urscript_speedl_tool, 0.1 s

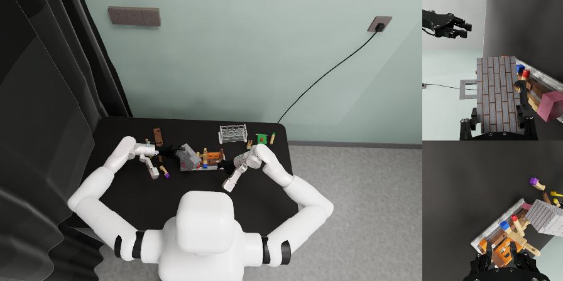R 84 1108 530, -49 86 15, -78 -51 37, 29. L -128 1123 629, 92 38 12, -36 92 -13, 62. Camera 1309, 2 85 53, 100 -3 0

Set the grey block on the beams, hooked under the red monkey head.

speedl(in_tool([0.041, 0.055, 0.005, 0.26, 0.03, -0.65]), a=5) # right
rq_move(146) # right
speedl(in_tool([0.056, -0.029, 0.038, -0.02, 0.35, 0.67]), a=5) # left
rq_move(179) # left
